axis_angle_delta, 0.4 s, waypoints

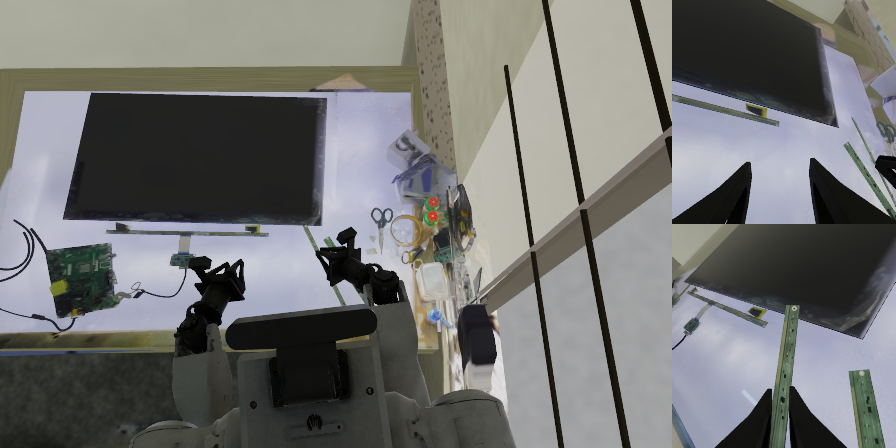R 448 -22 77, 61 66 -44, 46 -75 -48, 12. L 419 189 144, 82 -30 -48, -9 -90 42, 39. Camera 44 -38 1406, 34 -2 -94, -10 -100 -1

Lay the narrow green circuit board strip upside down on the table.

right position: 1.1 -1.4 3.4; rotation: 0.90 0.12 -0.41 18.1; gripper: 0.0
left position: -0.7 -4.2 0.6; rotation: -0.90 0.33 -0.28 16.4; gripper: 3.9
